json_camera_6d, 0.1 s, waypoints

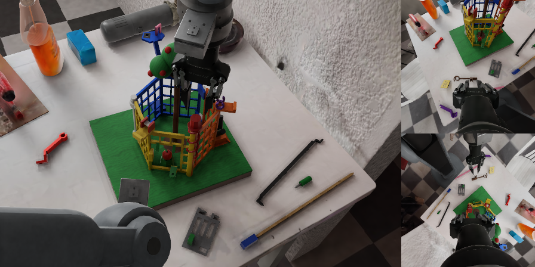R -7 -45 742, -7 58 81, -96 -27 10, 32. L -118 205 764, -10 25 96, 99 9 8, 29. Camera 845, 8 -58 -81
{"right": {"position": [-0.007, -0.045, 0.742], "rotation": [-0.279, 0.771, -0.572, -0.958, -0.269, 0.105], "gripper": 0.032}, "left": {"position": [-0.118, 0.205, 0.764], "rotation": [0.068, -0.964, 0.257, 0.992, 0.092, 0.081], "gripper": 0.029}}

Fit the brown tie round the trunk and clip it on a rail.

{"right": {"position": [-0.007, -0.045, 0.742], "rotation": [-0.291, 0.767, -0.572, -0.954, -0.278, 0.111], "gripper": 0.032}, "left": {"position": [-0.120, 0.209, 0.765], "rotation": [0.068, -0.958, 0.277, 0.993, 0.093, 0.077], "gripper": 0.030}}
